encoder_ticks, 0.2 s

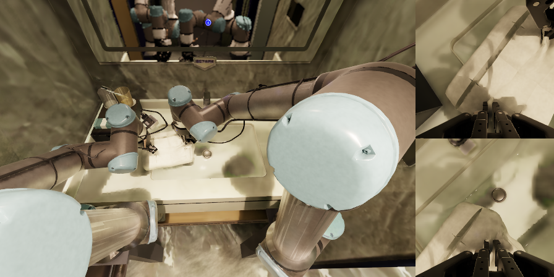R joints 126 -75 115 -137 -94 -103, 376 68 76, 13 1 -99, -67 -74 -10, 9. L joints -84 -74 -150 -30 88 -132, 345 230 79, 27 -1 -96, -65 -74 -18, 9. Camera -113 4 751, 60 -5 -80, -5 -100 2
3477,1200,3355,490,978,881,9,1087,1211,339,1702,3051,541,9

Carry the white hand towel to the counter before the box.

3494,1203,3332,548,997,912,0,1128,1267,307,1678,3038,592,0
